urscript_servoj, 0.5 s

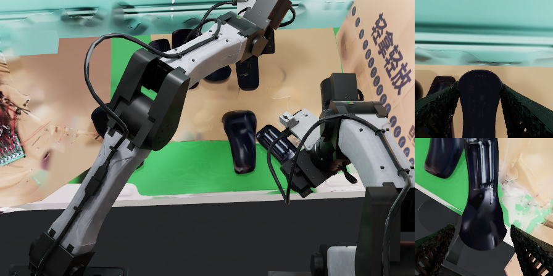R joints 2 71 40 -49 -6 -37, 216 -207 49, 16 11 -98, 62 -79 2, 93. L joints -37 148 126 -31 -26 -33, 550 -86 41, 70 3 -71, 7 -100 3, 66. Camera -237 -23 931, 51 1 -86, 3 -100 0
servoj([0.0274, 1.2479, 0.7019, -0.8548, -0.1036, -0.6380]) # right
rq_move(3) # right
servoj([-0.6411, 2.5753, 2.1992, -0.5437, -0.4585, -0.5721]) # left
rq_move(77) # left

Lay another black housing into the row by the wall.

servoj([0.0371, 1.2536, 0.6817, -0.8151, -0.1043, -0.6371]) # right
rq_move(1) # right
servoj([-0.6327, 2.5428, 2.1508, -0.5616, -0.4523, -0.5710]) # left
rq_move(126) # left
